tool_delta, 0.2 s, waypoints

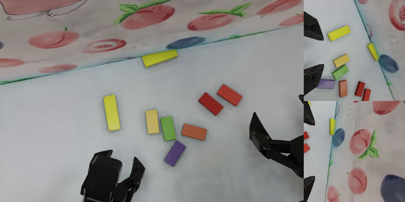R 237 757 152, -30 55 78, 94 2 35, 95. L -64 873 46, 18 77 61, 96 0 -28, 50. Camera 1011, 0 98 19, 100 0 0

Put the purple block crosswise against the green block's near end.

L493528522495494507498
